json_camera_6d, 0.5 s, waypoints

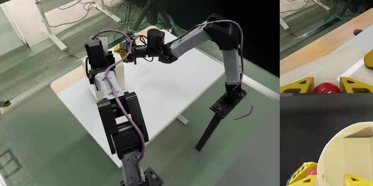R -105 -182 902, -100 6 -2, 2 61 79, 23. L -156 -165 860, -8 -48 87, 100 -6 5, 23. Camera 816, 0 -60 -80
{"right": {"position": [-0.105, -0.182, 0.902], "rotation": [-0.055, -0.789, 0.611, 0.021, 0.611, 0.791], "gripper": 0.023}, "left": {"position": [-0.156, -0.165, 0.860], "rotation": [-0.028, -0.874, -0.485, 0.997, -0.062, 0.054], "gripper": 0.023}}

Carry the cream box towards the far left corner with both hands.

{"right": {"position": [-0.067, -0.191, 0.891], "rotation": [-0.075, -0.790, 0.608, 0.009, 0.610, 0.793], "gripper": 0.024}, "left": {"position": [-0.156, -0.162, 0.864], "rotation": [-0.028, -0.875, -0.483, 0.997, -0.062, 0.054], "gripper": 0.000}}
